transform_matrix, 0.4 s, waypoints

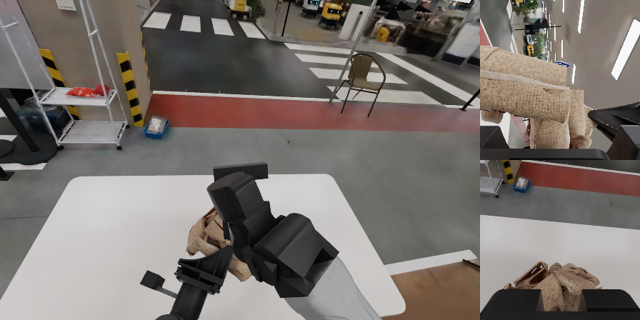R 398 -62 320, 80 -6 -60, 1 -99 10, 8. L 354 -45 254, 88 -43 20, -21 1 98, 37. Camera 147 23 750, 71 -19 -68, -15 -98 12
right matrix: 0.603 0.007 0.798 0.398 0.085 -0.995 -0.055 -0.062 0.793 0.101 -0.600 0.320; gripper: 0.008
left matrix: 0.423 -0.213 0.881 0.354 0.902 0.009 -0.431 -0.045 0.084 0.977 0.196 0.254; gripper: 0.037

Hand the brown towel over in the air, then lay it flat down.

right matrix: 0.603 0.007 0.798 0.398 0.085 -0.995 -0.055 -0.063 0.793 0.101 -0.600 0.318; gripper: 0.040
left matrix: 0.421 -0.208 0.883 0.354 0.904 0.011 -0.428 -0.044 0.080 0.978 0.193 0.254; gripper: 0.000
